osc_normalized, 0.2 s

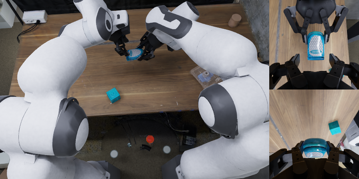R 522 -27 237, -1 60 -80, -100 -2 0, 49. L 527 33 288, 0 -39 -92, -100 0 0, 67. Camera -40 21 1085, 40 -1 -91, -7 -100 -2

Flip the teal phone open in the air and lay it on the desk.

[0.000, 0.000, 0.001, 0.008, -0.002, -0.007, 0.80, 0.003, -0.034, -0.063, 0.000, 0.000, 0.000, -0.57]
